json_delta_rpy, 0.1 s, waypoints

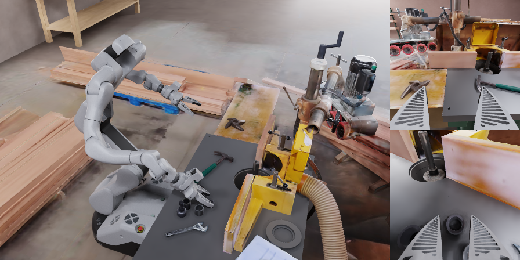R 601 -298 41, 57 38 -73, 54 -84 0, 66. L 331 250 198, 92 -2 -39, -2 -100 1, 119. Camera 955 -1459 1288, -29 77 -56, 94 35 0

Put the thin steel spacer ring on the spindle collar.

{"right": {"position": {"x": 2.3, "y": 0.8, "z": -7.6}, "rotation": {"roll": 0.0, "pitch": -0.1, "yaw": -0.3}, "grip": 0.56}}
